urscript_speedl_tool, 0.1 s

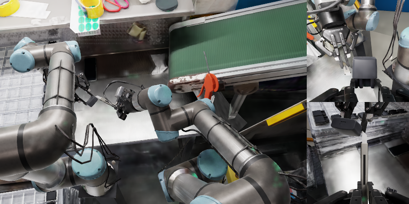R -152 979 572, -57 77 30, 31 -14 94, 13. L -272 932 583, 68 64 -36, -60 21 -77, 36. Camera 1190, 0 85 52, 100 0 0

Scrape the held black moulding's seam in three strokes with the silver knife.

speedl(in_tool([0.004, -0.010, 0.002, 0.00, 0.00, 0.00]), a=5) # right
rq_move(254) # right
speedl(in_tool([0.000, 0.000, 0.000, 0.00, 0.00, 0.00]), a=5) # left
rq_move(255) # left
